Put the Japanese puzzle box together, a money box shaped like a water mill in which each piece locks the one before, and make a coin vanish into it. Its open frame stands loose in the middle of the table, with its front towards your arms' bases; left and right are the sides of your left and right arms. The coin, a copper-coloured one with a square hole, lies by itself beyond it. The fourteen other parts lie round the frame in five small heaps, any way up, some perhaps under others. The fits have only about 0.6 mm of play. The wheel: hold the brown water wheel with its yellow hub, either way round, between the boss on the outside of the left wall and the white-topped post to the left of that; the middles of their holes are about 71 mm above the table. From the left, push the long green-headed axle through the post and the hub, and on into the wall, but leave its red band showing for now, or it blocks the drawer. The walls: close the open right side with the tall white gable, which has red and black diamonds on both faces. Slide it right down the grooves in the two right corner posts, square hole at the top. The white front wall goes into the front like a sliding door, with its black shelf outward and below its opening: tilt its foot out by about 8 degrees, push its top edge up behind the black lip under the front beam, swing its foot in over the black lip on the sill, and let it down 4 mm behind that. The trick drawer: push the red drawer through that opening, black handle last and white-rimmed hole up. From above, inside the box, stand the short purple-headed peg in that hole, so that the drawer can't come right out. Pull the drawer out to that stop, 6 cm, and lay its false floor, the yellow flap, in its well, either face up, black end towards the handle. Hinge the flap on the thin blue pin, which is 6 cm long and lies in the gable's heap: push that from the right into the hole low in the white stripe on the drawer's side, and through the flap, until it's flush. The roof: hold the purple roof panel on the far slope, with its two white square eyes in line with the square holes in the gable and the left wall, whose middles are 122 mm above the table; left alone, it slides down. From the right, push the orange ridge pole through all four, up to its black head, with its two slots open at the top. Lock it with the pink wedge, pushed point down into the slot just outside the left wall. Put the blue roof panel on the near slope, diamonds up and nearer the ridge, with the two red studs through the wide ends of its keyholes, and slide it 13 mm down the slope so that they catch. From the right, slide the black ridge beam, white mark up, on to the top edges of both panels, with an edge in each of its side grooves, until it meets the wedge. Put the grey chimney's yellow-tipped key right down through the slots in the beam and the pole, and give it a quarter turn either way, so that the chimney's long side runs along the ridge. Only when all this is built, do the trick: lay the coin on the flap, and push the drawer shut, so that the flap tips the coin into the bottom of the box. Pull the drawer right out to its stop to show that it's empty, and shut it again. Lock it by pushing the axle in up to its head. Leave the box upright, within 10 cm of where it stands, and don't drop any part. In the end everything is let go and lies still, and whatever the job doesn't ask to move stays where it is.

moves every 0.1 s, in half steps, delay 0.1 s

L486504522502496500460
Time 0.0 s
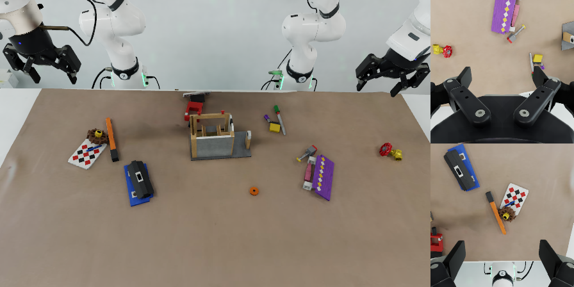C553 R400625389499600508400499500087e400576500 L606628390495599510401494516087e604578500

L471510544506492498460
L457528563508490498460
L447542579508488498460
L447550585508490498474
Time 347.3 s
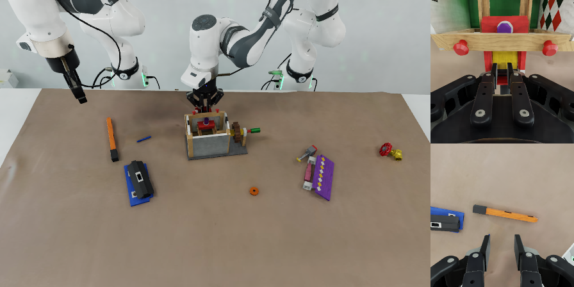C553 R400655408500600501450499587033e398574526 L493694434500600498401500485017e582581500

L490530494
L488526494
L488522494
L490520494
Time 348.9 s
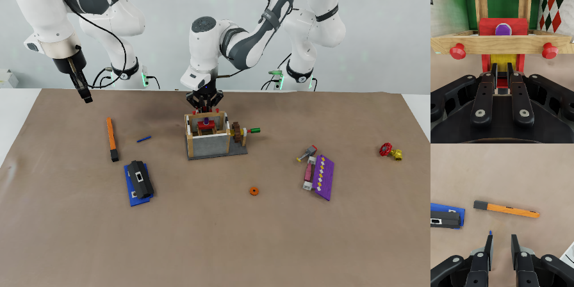C553 R407657409500600502451498587025e398574526 L492693433501600498401500486017e582581500

R568580519 L520408504502496500500
R564586517 L534400505502492502500
R560586517 L544396507502490502500
R558588517 L552394507504488504500
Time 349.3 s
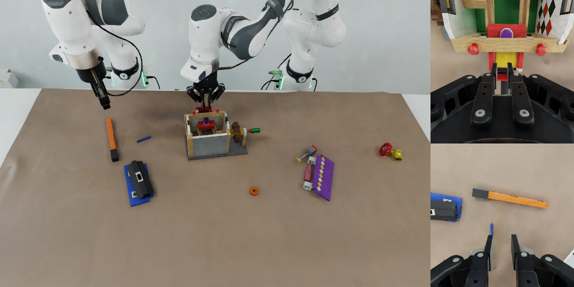C553 R416668411499600503451497587025e399574525 L495683431502600496401501483017e585580504

R558588517 L558394511504486504500
R556588515 L562396511506486504500
R542566513 L546422513506490504500
R542566513 L550426515506490504500
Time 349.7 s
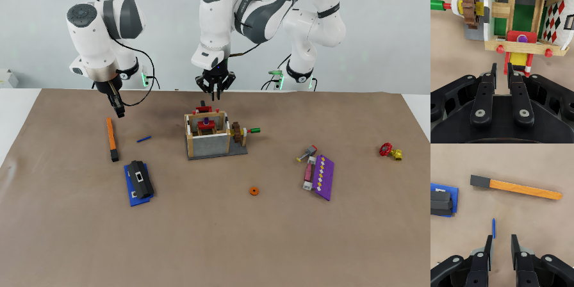C553 R424679413499600503451497587025e400574522 L504670430502600496403501476017e590577510

R544570513 L554428515506490506500
R552578515494502498500 L564422515506488506500
R542566513 L550434515504490506500
R542566515 L558434517504490506500
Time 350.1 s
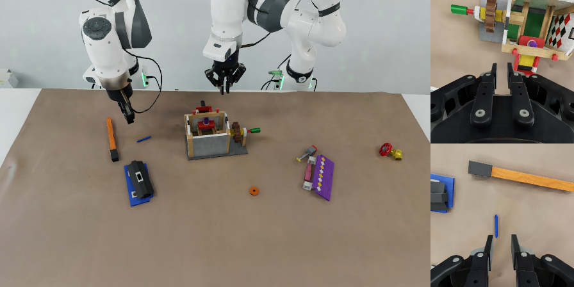C553 R430688415499600502452498588025e402574519 L512662429502600497405501470017e594576515

R544568515 L564436521504488504500
R548574515 L576434519504486504500
R540560513 L560448521504490506500
R532556512 L564450523504488506500
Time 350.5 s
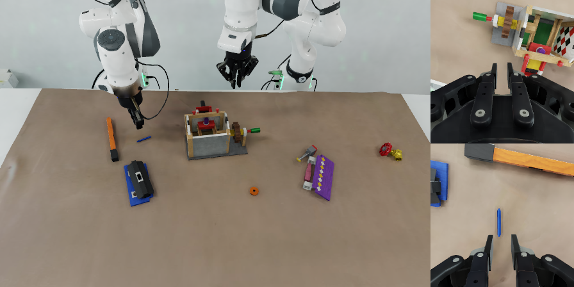C553 R435697416499600502452498588025e403574515 L521654427503600497407501464017e598576519

R526552510 L570454523504488506500
R526552510 L582450521504486506500
R522542510 L564458523504490506500
R516544508 L568462523504490508500
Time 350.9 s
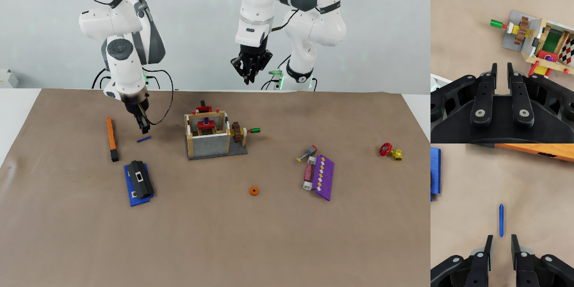C553 R438703416499600502452498588025e405575510 L531649426503600497409501458017e601576524

R510544508 L572466525504488506500
R508548508 L584466523504486506500
R506540508 L566470523504490506500
R506528508 L570474523504488508500
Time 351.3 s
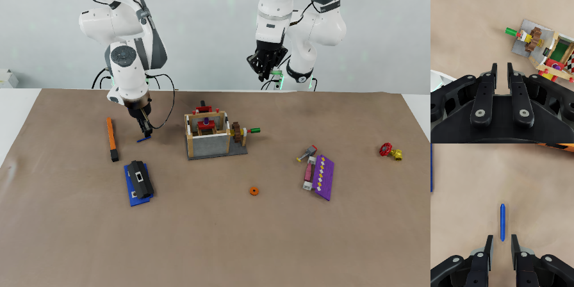C553 R439709417500600502452498588025e406575507 L542646426503600498413502451017e604576528

R506516506 L574478523504488508500
R506508506 L586480521504486506500
R506506506 L566482523502490506500
R504504508 L570488523502488506500
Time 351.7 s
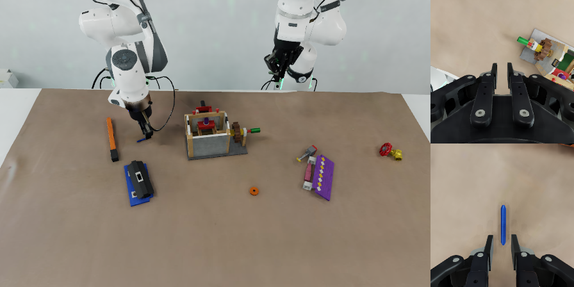C553 R439710416500600501452499588025e406575505 L554644425502600499417501445017e606576532

R502504508 L574492523500488506500
R500500506 L588496521500486504500
R500496504 L570494521500490504500
R498494502 L572498519500488504500
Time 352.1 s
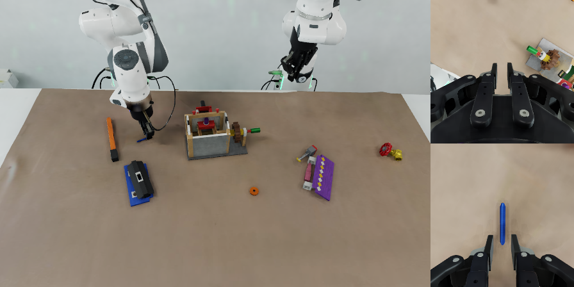C553 R439711417500600501452500588025e406575505 L565645424501600500421501439017e608577535

R500494502 L576504517500486502500
R500494502 L588510515500484502500
R500494502 L570506515498490502500
R500494502 L568512515498490502500
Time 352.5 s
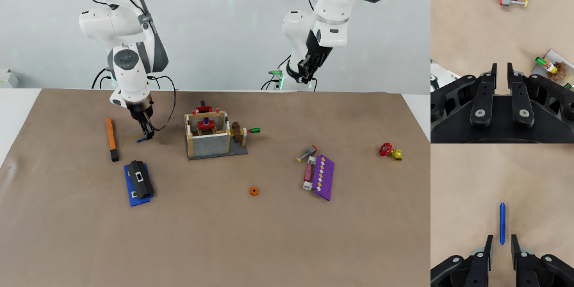C553 R439711417500600500452500588025e406575505 L576647424500600502426501432017e609577538

R498496502 L564514513496488502500
R498498502 L564518511496488502500
L558516511496488502500
L542508513496492502500
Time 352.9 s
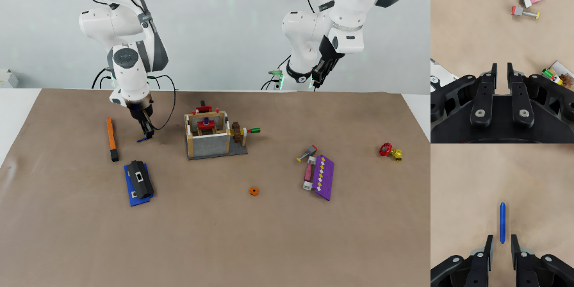C553 R439711417500600500452500588025e406575506 L586651424500600502431502427017e609578539

L532504512494496502500
L526502512494496500500
L524502512494496500500
L524502514
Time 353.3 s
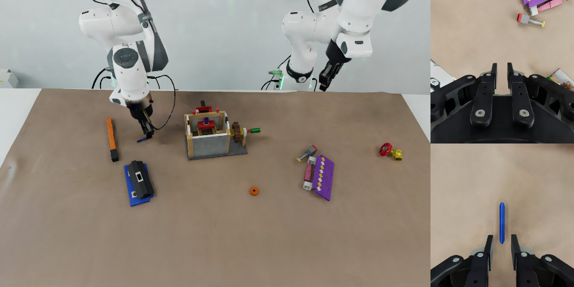C553 R439711417500600500452500588025e406575506 L590653423500600502434502425017e610578540

L522502514496496502500
L520500512
L520500512496496502500
L518498512
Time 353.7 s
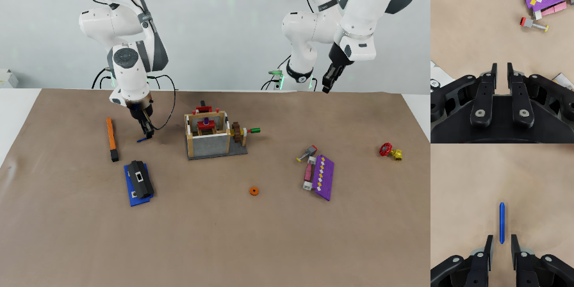C553 R439711417500600500452500588025e406575506 L593655423500600502436502423017e610578540

L514496512
L508492512
L504490512
L504488512
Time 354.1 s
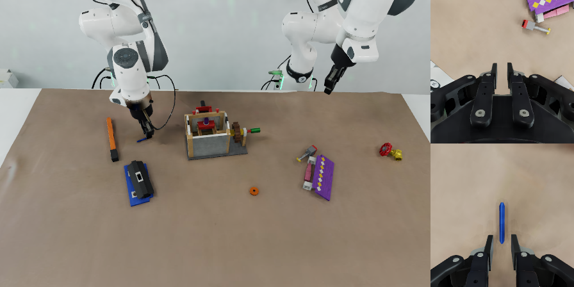C553 R439711418500600500452500588025e406575506 L594656423500600502437502423017e610578541

L502488512
L502488512
L502490512
L502492510
L500496506
hold
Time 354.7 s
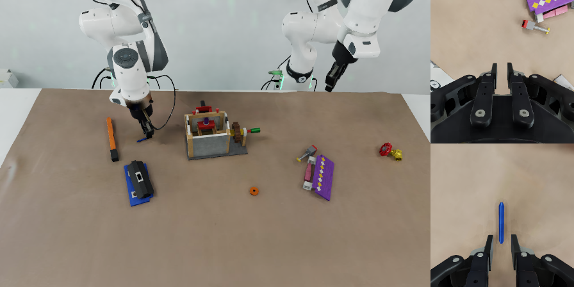C553 R439711418500600500452500588025e406575506 L595654425500600500436500423017e610579543

L496502498
L496504496
L496502496
L498502496
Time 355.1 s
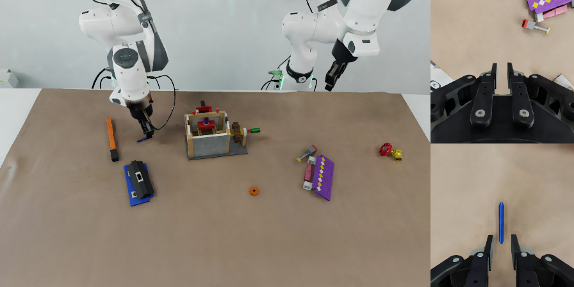C553 R439711418500600500452500588025e406575506 L594654425500600500436500423017e610579544

L498502496
L498502496
L498502496
L498502496
L498502496
L498502496
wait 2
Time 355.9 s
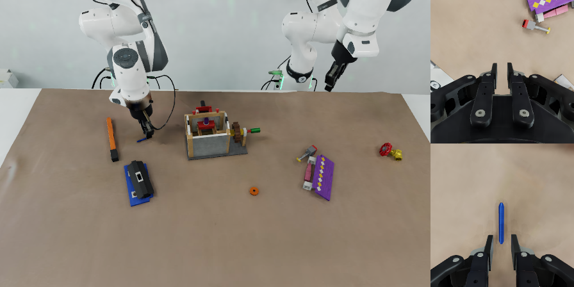C553 R439711418500600500452500588025e406575506 L595655425500600500436500423017e610579544

L498496498
L498496498
L498494498
R500506500 L498494498
R500512500 L498496500
R500512500
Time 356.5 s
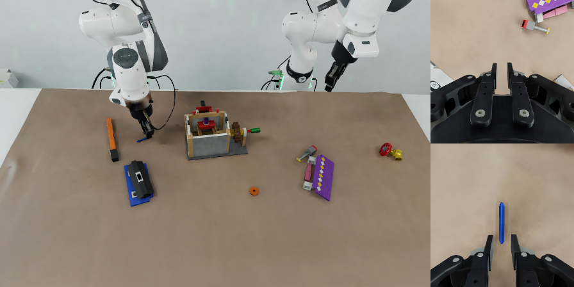C553 R439710417500600500452500588025e406575506 L594654425500600500436500423017e610579544

R500512500
R500512500
R500512500
R500510500
R502508498
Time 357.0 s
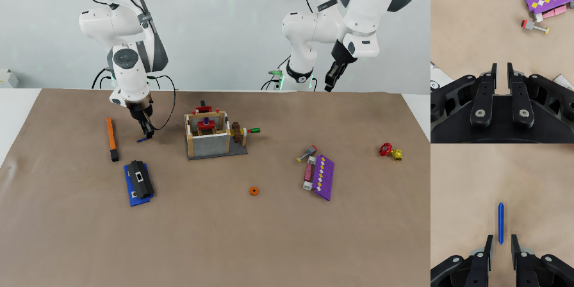C553 R439711418500600501452499588025e406575506 L594654425500600500436500423017e610579544

R502504496
R502502496
hold
hold
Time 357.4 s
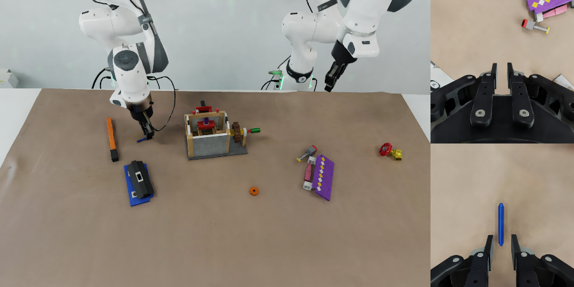C553 R439712417500600501452500588025e406575505 L594654425500600500436500423017e610579543

R500500500
R500504500
R500506500
R500508502
R500510502
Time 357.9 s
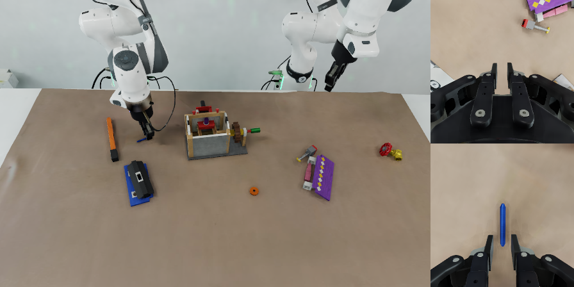C553 R439712417500600500452500588025e406575504 L594654425500600500436500423017e610579543

R500510502
R498510502
R498510502
R498506502
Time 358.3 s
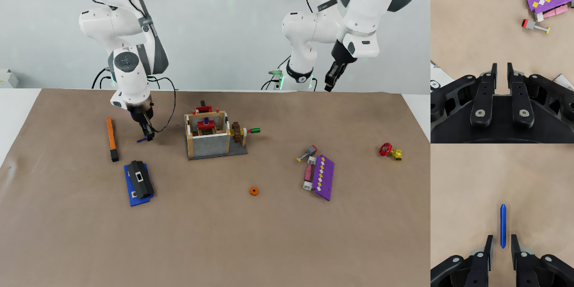C553 R440714417501600500452500588025e406576504 L594654425500600500436500423017e610579543

R498504504
R498502504
hold
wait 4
R498500502500500502476
